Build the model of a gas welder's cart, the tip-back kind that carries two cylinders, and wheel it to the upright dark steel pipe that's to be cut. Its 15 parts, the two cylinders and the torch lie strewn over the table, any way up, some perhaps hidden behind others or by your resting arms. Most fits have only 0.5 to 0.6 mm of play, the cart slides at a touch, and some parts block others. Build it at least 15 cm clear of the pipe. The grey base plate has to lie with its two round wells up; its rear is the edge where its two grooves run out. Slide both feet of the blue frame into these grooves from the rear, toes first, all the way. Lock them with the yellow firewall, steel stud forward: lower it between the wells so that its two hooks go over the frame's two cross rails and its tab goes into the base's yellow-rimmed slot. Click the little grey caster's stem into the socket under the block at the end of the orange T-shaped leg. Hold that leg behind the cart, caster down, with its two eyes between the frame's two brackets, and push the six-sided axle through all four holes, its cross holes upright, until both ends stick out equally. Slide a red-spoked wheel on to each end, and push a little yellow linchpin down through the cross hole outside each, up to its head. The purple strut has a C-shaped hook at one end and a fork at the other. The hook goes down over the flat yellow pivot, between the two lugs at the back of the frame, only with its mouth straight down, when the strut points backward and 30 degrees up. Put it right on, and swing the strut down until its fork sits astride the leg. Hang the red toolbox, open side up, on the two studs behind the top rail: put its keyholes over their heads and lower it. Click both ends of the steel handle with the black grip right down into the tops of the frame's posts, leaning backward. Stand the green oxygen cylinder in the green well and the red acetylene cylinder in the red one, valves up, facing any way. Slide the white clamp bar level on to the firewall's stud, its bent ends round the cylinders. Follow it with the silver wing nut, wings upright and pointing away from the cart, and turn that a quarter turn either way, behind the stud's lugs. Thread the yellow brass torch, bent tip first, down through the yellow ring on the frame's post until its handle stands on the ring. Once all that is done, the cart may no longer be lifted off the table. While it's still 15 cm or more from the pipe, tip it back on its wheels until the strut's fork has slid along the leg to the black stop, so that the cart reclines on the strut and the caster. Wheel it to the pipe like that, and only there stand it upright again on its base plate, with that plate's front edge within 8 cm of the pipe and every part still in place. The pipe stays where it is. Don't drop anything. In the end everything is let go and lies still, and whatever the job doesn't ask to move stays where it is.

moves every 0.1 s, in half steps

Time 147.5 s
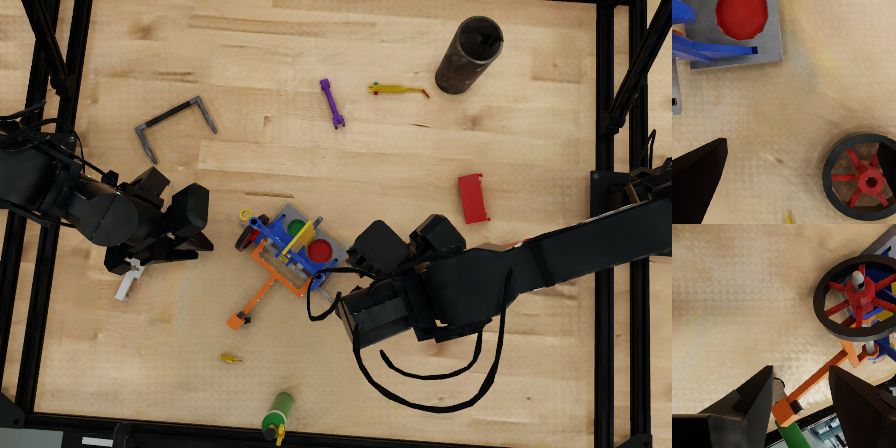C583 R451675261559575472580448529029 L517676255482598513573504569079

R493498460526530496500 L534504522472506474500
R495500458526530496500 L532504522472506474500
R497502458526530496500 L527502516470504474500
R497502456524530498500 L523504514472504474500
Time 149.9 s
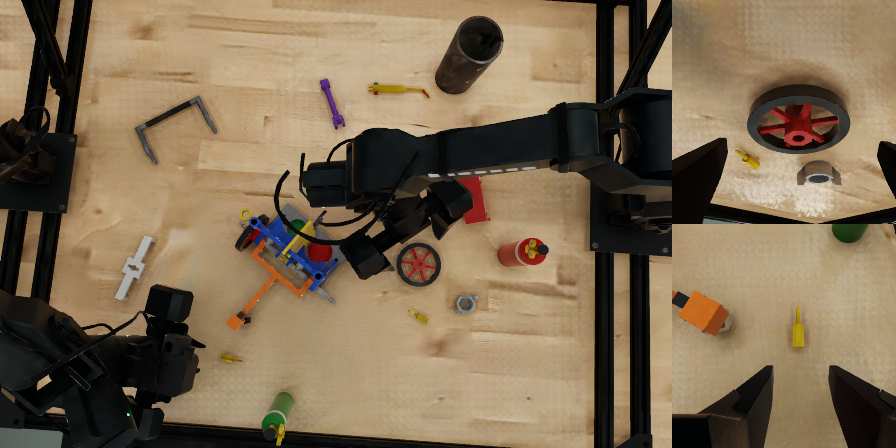C583 R451677222549587489478499402029 L529681261529586459583499556079

R504504494506506498500
R506508498
R506510500
R506508498
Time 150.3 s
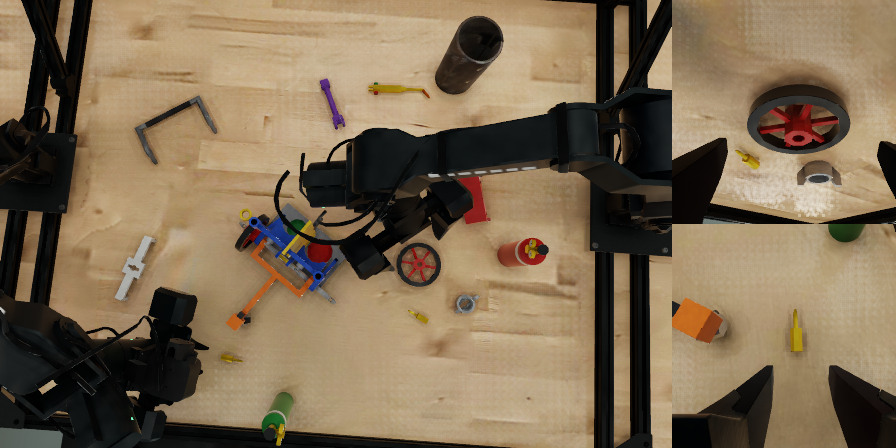C583 R452679222549586489477501403029 L529681261529586459583499556079

R506510498
R504510498
R504508500
R502504500
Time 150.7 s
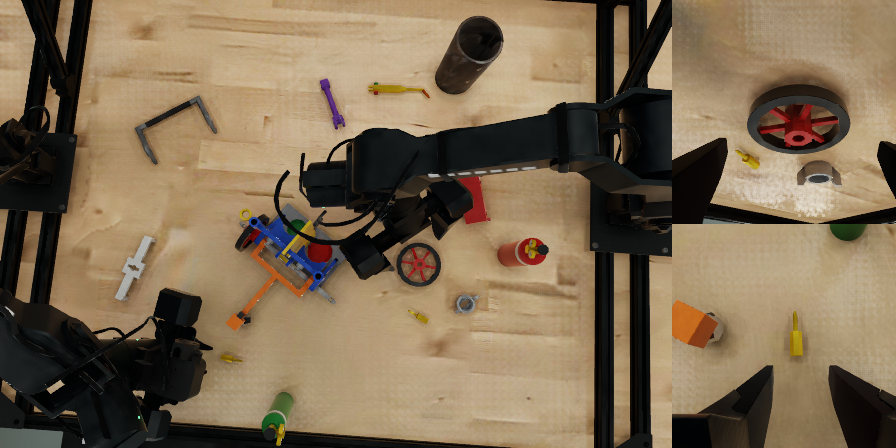C583 R453681221549586489477501403029 L529681261529586459583499556079

hold
hold
hold
L504514494
L507524487
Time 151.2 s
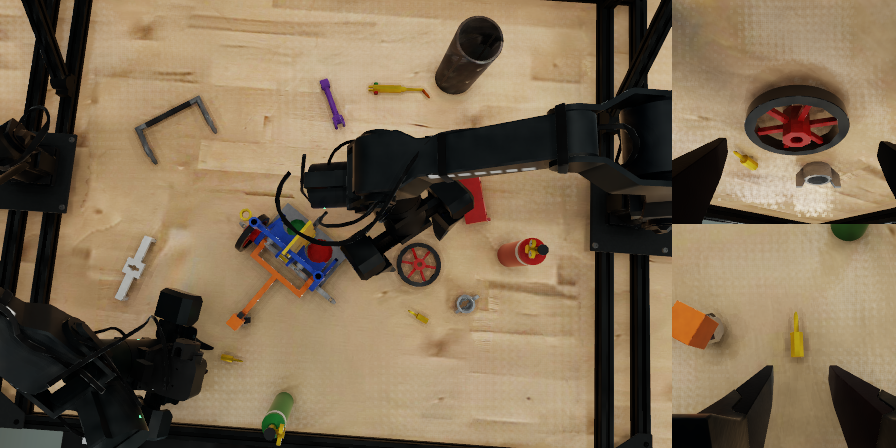C583 R453681221549586489477501403029 L530682260529586459583499556079

L509522487
L507518489
L505516492
L505516492
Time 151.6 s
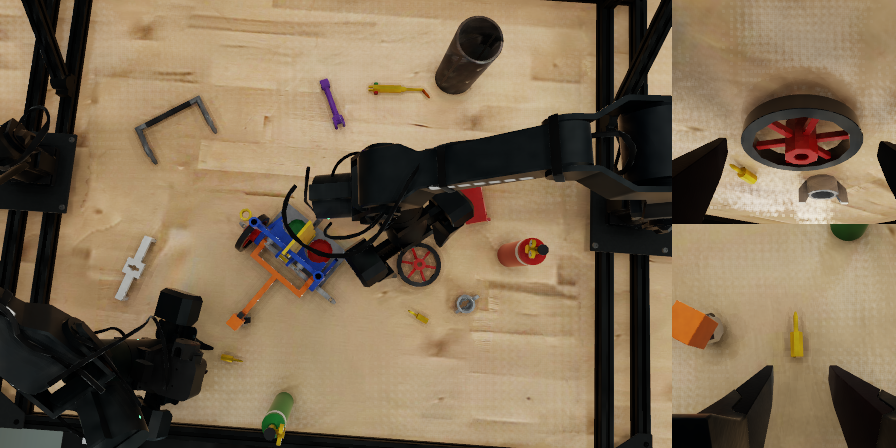C583 R453681221549586489477501403029 L530686258529587459583499556079

L505514492
L504508496
L502506496
L504508496
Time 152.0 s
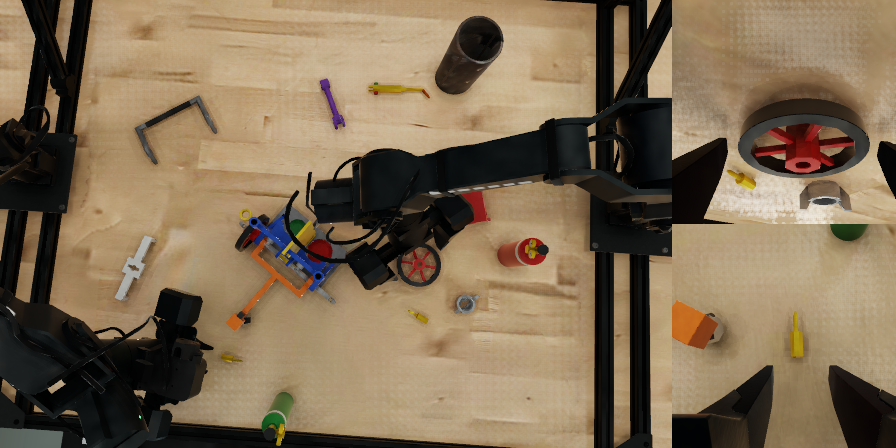C583 R453681221549586489477501403029 L531688257529587459583499556079

L504510496498498500500
L504510496
L504508496
L502502498500500500460
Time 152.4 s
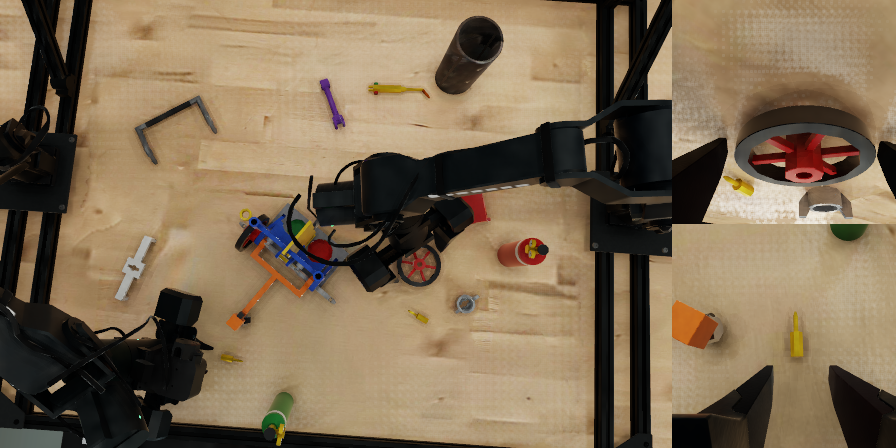C583 R453681221549586489477501403029 L532689257529586459582500557074

L502500498500500500460
L500500500500500500460
L500500500500500500460
L500500500500500500460
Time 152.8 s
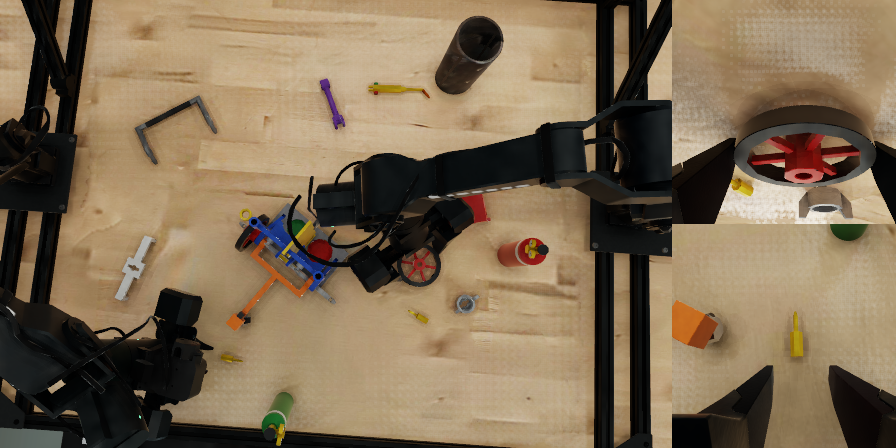C583 R453681221549586489477501403029 L532689257529586459582500557068

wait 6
L498484498502500504490
L494468498504498506490
L486470497515498517490
L478482494522498527490
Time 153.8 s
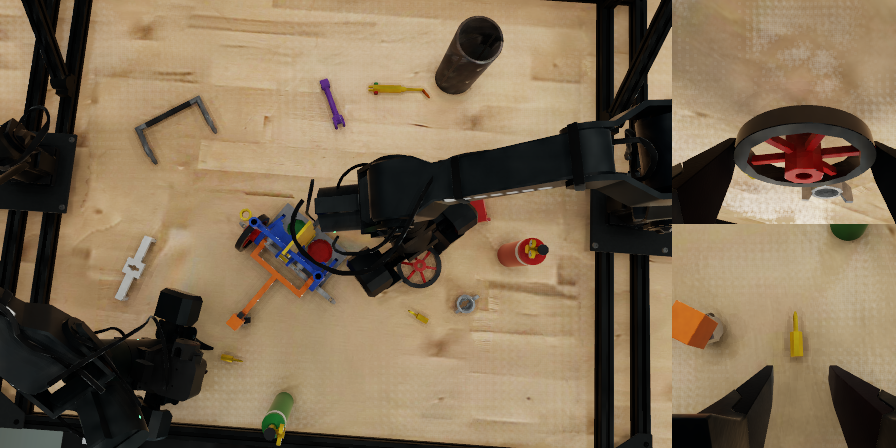C583 R453681221549586489477501403029 L531685256526589462581501558068

L473486490524498532490
L473486488524498532490
L477484488524502532490
L481484485524504532490
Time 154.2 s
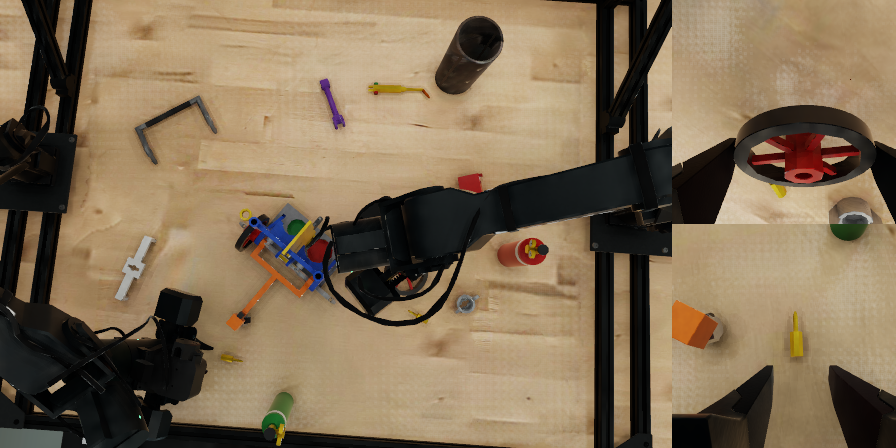C583 R453681221549586489477501403029 L525682253501598481579511560068

L481484485522504533490
L481484485522504533490
L483486487524504530490
L483488487524506530490
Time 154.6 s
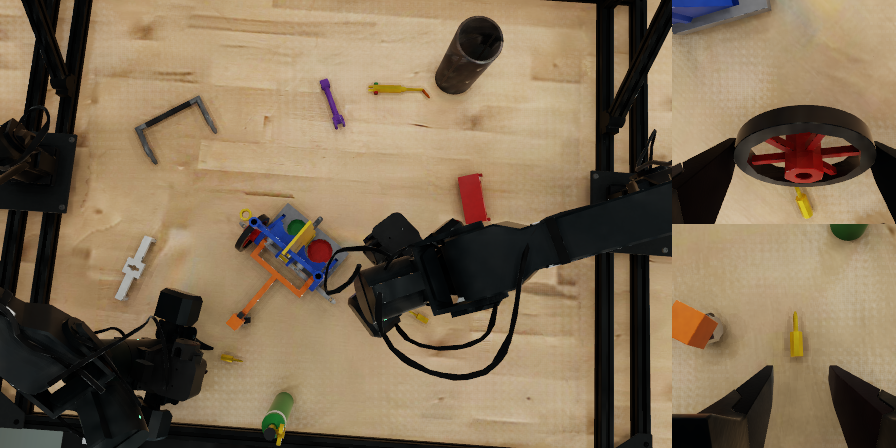C583 R453681221549586489477501403029 L522679251482598495578518560068

L483492487524504530490
L481492487526504532490
L479494487526504530490
L475496488526502530490
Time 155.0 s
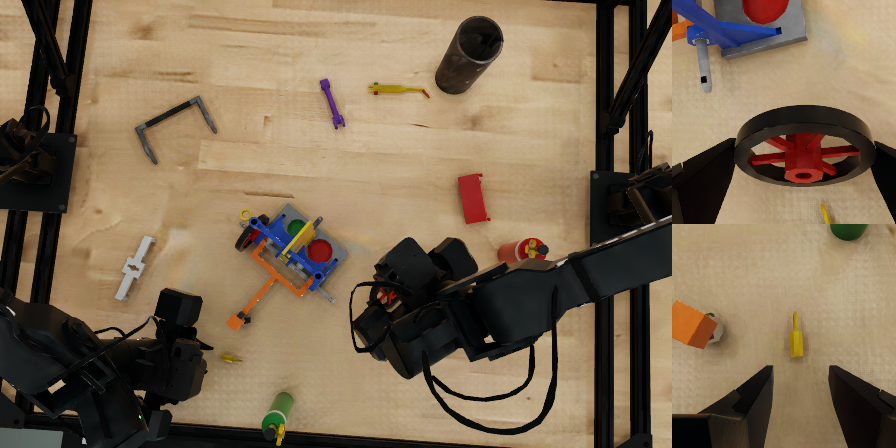C583 R453681221549586489477501403029 L517677248458590514574524563068

L473500486528500528490
L473500484530500528490
L469498484528500528490
L467500482528500528490
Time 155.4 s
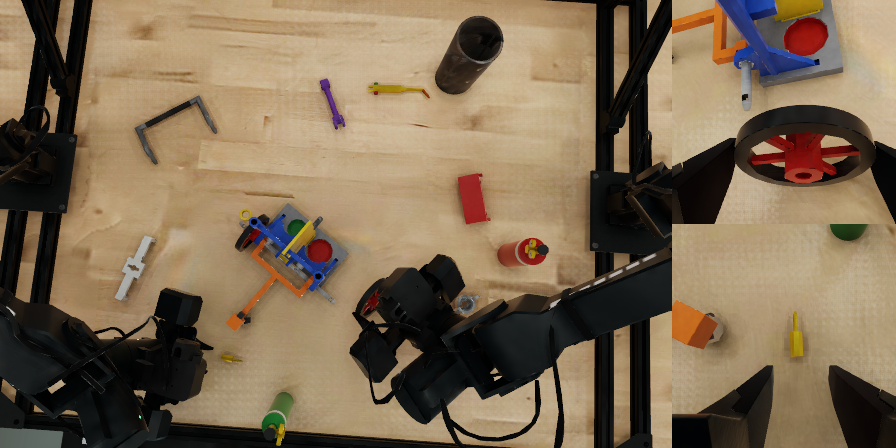C583 R453681221549586489477501403029 L511677244442575530568525568068

L467500480528500528490
L468498478528502528490
L471502482524502526490
L473504486520502523490
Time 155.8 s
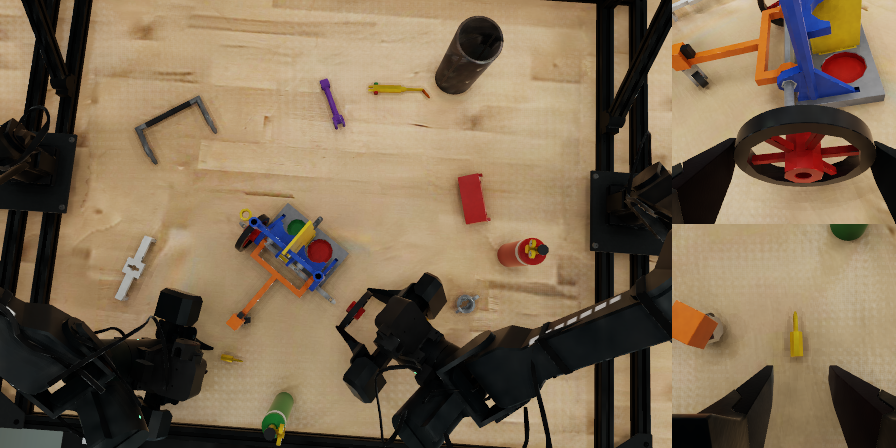C583 R453681221549586489477501403029 L505677241430558541564525572068

L479506487517502517490
L487502493511502509490
L494508498
L494512504
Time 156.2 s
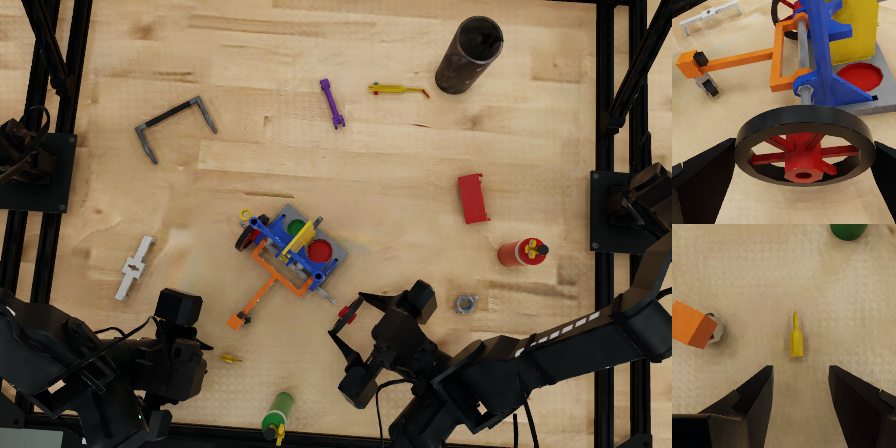C583 R453681221549586489477501403029 L502679239426549546563525574068

L496512504
L498510504
L498510504
L496510504
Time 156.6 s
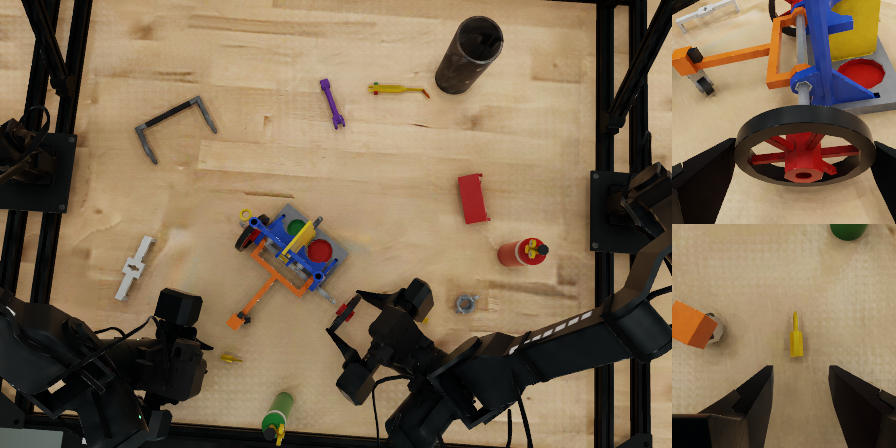C583 R453681221549586489477501403029 L502680240426549546562525574068

L496512504
L498508504
L500504502
hold
